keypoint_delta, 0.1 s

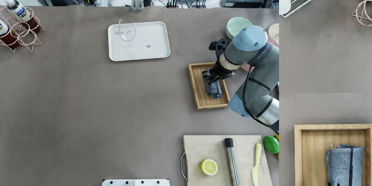R 328 734 327, 0 100 0, 100 0 9, 9. L -802 560 334, 5 100 -4, 97 -4 23, 87. Camera 791, 1 94 34, 100 -1 0

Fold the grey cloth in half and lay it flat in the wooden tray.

R500499500506500501493500500
